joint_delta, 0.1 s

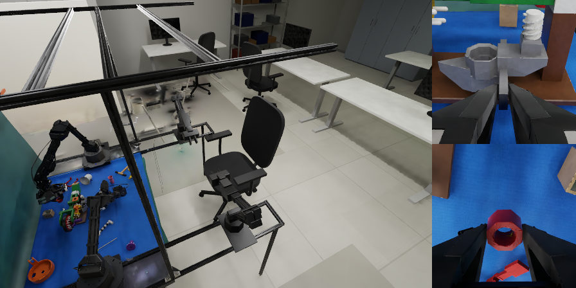R joints -30 21 7 -1 64 -39, 212 -111 75, -3 -5 -100, 99 15 -3, 27. L joints -19 55 -12 76 87 -135, 43 -32 41, 99 -11 -13, -11 -99 1, 7. Camera -346 1033 1182, -32 -70 -63, -91 42 0

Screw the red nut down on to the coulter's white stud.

R536473477501535467473 L504501510502495493493
